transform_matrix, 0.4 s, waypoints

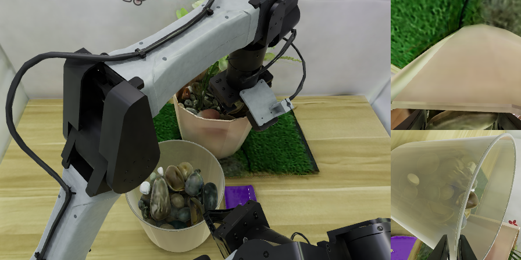R 100 50 149, 61 52 -60, 45 39 80, 10. L 347 -21 148, 21 -7 -97, -50 85 -17, 57. Camera -38 96 557, 61 -5 -79, -5 -100 3
right matrix: -0.655 0.450 0.607 0.100 0.756 0.394 0.523 0.050 -0.004 0.801 -0.599 0.149; gripper: 0.010
left matrix: -0.841 -0.497 0.213 0.347 -0.521 0.851 -0.069 -0.021 -0.147 -0.169 -0.975 0.148; gripper: 0.057

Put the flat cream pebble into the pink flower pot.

right matrix: -0.656 0.449 0.607 0.100 0.755 0.396 0.523 0.050 -0.005 0.801 -0.599 0.148; gripper: 0.006
left matrix: -0.851 -0.496 0.174 0.343 -0.513 0.855 -0.073 -0.025 -0.113 -0.151 -0.982 0.137; gripper: 0.072
